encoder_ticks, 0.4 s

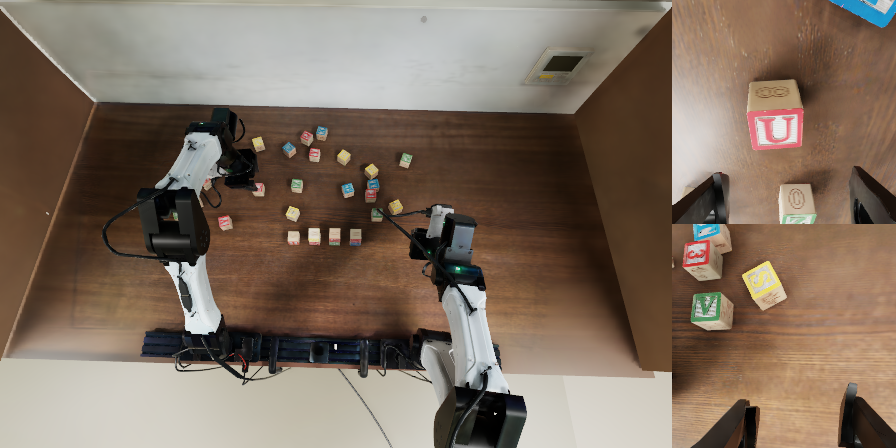R joints -6 59 32 -25 -12 2, 285 -245 119, 63 15 -76, 3 -98 -18, 43. L joints 0 125 104 -63 14 -90, 446 213 73, 7 -24 -97, 100 2 7, 56. Camera -9 -43 933, 36 2 -93, 4 -100 0
1977,2720,2415,1768,1910,2066,43,2043,3475,3227,1329,2204,1029,56

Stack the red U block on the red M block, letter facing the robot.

1977,2720,2415,1768,1910,2066,44,2047,3532,3222,1347,2204,1039,56
